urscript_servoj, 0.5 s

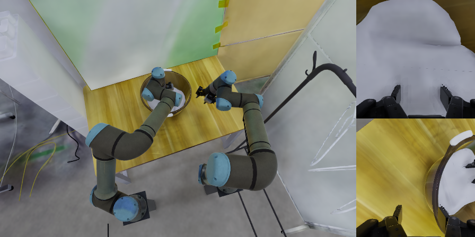R joints 68 -96 113 -115 -70 21, 512 -267 237, 24 29 -93, 61 70 38, 59. L joints 52 -56 76 -111 -90 -123, 642 -24 118, 1 0 -100, -100 7 -1, 65. Camera -48 39 1250, 41 -11 -90, -26 -97 0
servoj([1.1874, -1.6774, 1.9747, -2.0047, -1.2166, 0.3703]) # right
rq_move(83) # right
servoj([0.9108, -0.9742, 1.3211, -1.9352, -1.5668, -2.1466]) # left
rq_move(67) # left

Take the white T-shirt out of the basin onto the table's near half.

rq_move(82) # right
servoj([0.9094, -0.9470, 1.3544, -1.9923, -1.5670, -2.1466]) # left
rq_move(68) # left
